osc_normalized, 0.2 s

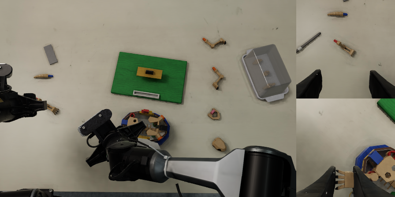R 169 96 90, 39 21 -89, 58 -81 6, 23. L 230 306 194, 40 1 -92, 4 -100 1, 57. Camera 7 -7 865, 33 1 -94, 0 -100 -1

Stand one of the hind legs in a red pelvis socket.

[0.001, -0.004, 0.013, -0.006, -0.005, -0.009, 0.75, 0.000, 0.000, 0.000, 0.000, 0.000, 0.000, -0.15]
